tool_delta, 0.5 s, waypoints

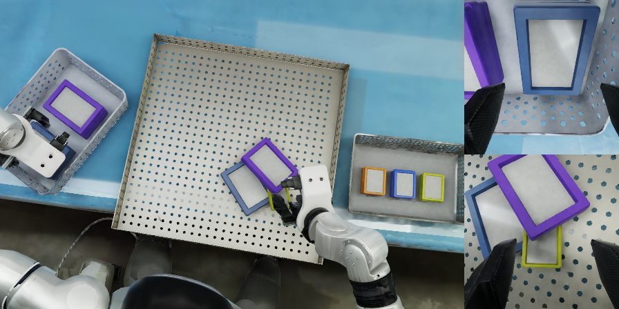R 109 914 102, -30 82 49, 95 24 18, 61. L -371 885 192, -11 99 9, -60 0 -80, 78. Camera 966, 0 98 19, 100 0 0

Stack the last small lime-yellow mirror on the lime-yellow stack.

R496492499503502505499 L499500500500500500500
